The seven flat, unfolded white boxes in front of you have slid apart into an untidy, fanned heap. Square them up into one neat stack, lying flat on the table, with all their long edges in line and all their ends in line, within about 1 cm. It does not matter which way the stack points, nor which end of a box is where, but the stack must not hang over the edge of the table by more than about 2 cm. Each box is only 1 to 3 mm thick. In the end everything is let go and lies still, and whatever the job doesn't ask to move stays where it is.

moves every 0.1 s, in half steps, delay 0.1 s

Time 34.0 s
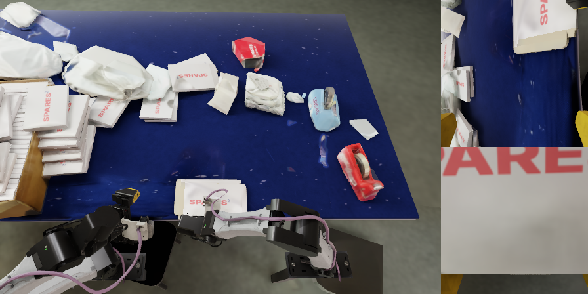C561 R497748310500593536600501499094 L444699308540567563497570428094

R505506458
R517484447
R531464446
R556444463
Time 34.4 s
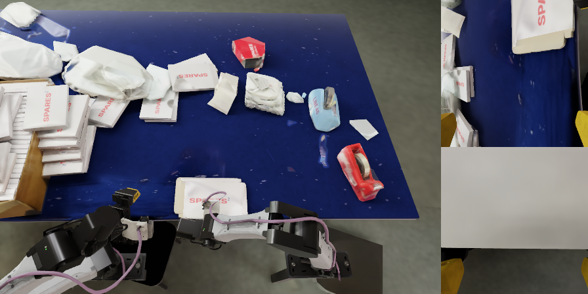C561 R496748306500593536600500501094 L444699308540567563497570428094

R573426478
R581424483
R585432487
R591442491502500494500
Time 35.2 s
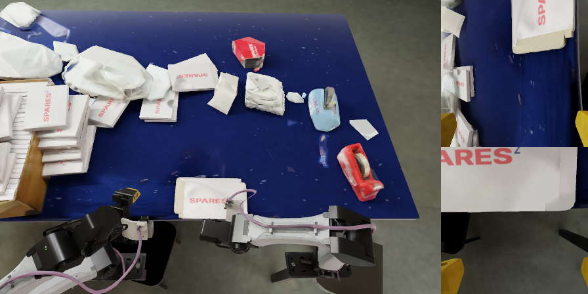C561 R514727302497593536600503499094 L444699308540567563497570428094

R596456508501498488500
R590464505501496488500
R580474503501494488500
R568482500501494488500
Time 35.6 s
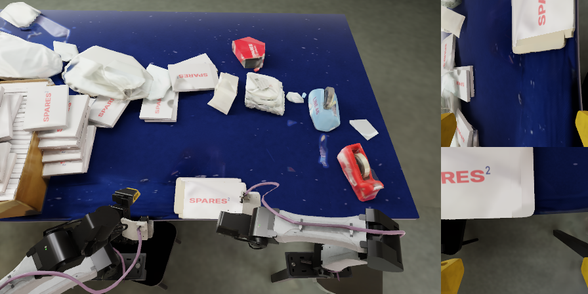C561 R525718304497593537600504498094 L444698308540567563497570428094

R558486499499496488500
R548492499499496488500
R542496499499496490500
R538496496500496492500
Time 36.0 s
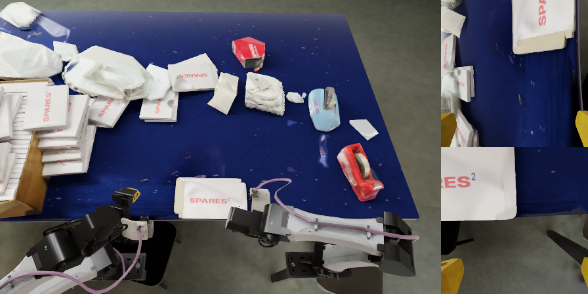C561 R531715305499593537600502498094 L444698308540566563497570428094

R536496496500496494500
R536498496500496494500
R534498498498498492500
R532500498498498492500
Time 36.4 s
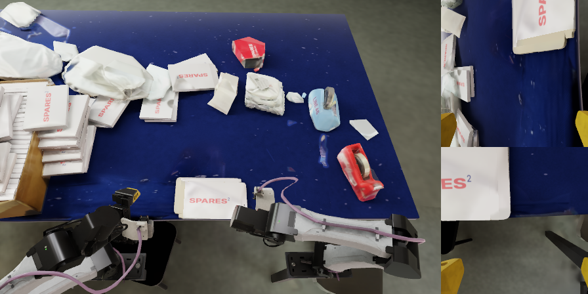C561 R534713305499593537600502499094 L444698308540566563497570428094

R526502498498496492500
R520502497500496496500
R518502495
R516504495
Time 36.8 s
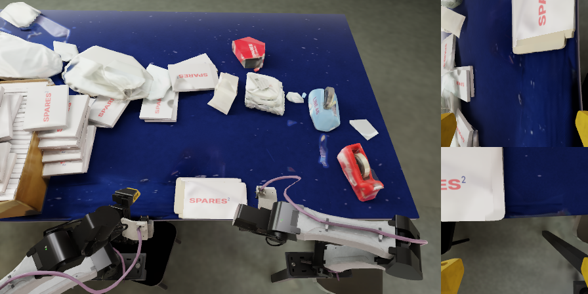C561 R536712305500593537600501499094 L444699308540567563497570428094

R516506495
R516508495498498494500
R514506497
R508504498
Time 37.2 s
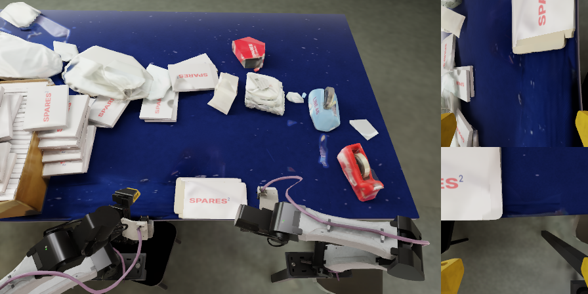C561 R537712305500593537600500499094 L444699308540567563497570428094

R504502498
hold
hold
hold
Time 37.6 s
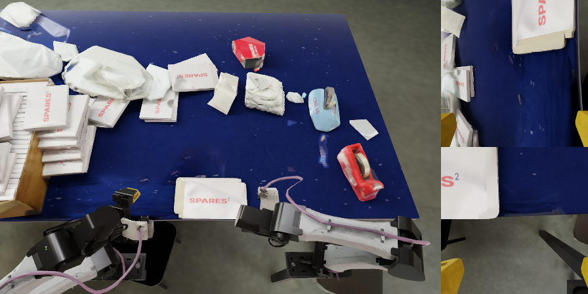C561 R538713305501593536600499500094 L444699308540567563497570428094

hold
hold
hold
hold
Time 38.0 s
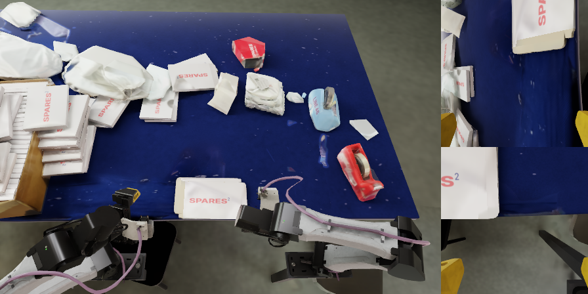C561 R538713305501593536600499500094 L444699308540567563497570428094

hold
hold
hold
hold
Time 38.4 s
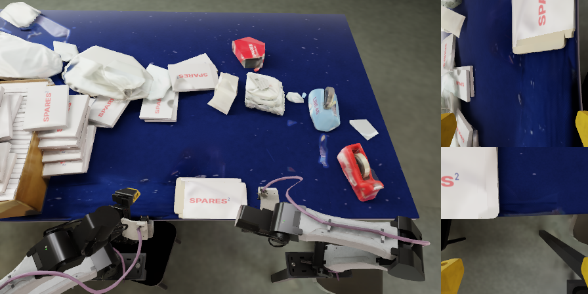C561 R538713305501593536600499500094 L444699308540567563497570428094

hold
hold
hold
hold
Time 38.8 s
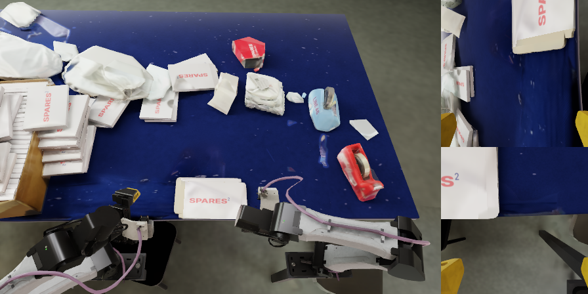C561 R538713305501593536600499500094 L444699308540567563497570428094

done
